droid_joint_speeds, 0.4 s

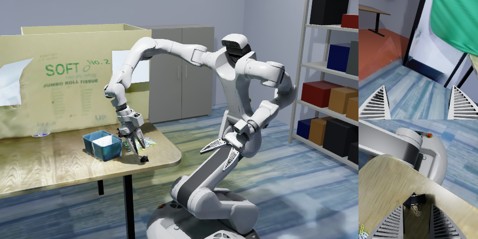R joints 41 -34 -137 -83 45 -10 70, 315 -176 74, -29 13 -95, 92 32 -24, 50. L joints 141 -18 -9 -167 -16 31 -11, 212 266 156, 93 2 -38, 14 -94 30, 119. Base. Camera 1108 1216 816, -56 -75 -34, -80 60 0

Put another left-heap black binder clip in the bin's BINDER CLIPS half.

[-0.01, 0.00, 0.00, 0.00, 0.02, 0.00, -0.01, 0.58, 0.00, 0.00, 0.00, 0.00, 0.00, 0.00, 0.00, 0.01, 0.000, 0.000, 0.000]
